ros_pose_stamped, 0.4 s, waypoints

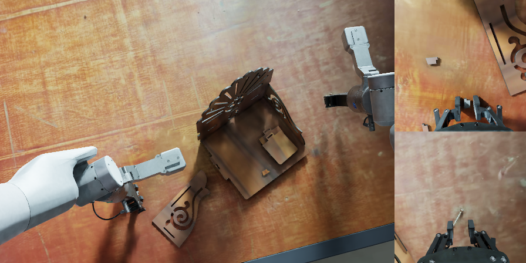R 448 -329 45, 34 0 -94, 0 -100 0, 24. L 320 151 12, 4 -18 -98, -96 -27 0, 20. Camera 143 44 1075, 26 -5 -96, -17 -98 0
right_pose: {position: {x: 0.4482, y: -0.3293, z: 0.0447}, orientation: {x: -0.985, y: 0.000, z: -0.175, w: 0.000}}
right_gripper: {position: 0.0236}
left_pose: {position: {x: 0.3200, y: 0.1509, z: 0.0124}, orientation: {x: 0.793, y: -0.603, z: 0.071, w: 0.057}}
left_gripper: {position: 0.0204}

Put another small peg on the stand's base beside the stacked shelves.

right_pose: {position: {x: 0.4480, y: -0.3293, z: 0.0412}, orientation: {x: -0.985, y: 0.000, z: -0.174, w: 0.000}}
right_gripper: {position: 0.0384}
left_pose: {position: {x: 0.3191, y: 0.1502, z: 0.0115}, orientation: {x: 0.795, y: -0.599, z: 0.077, w: 0.058}}
left_gripper: {position: 0.0149}
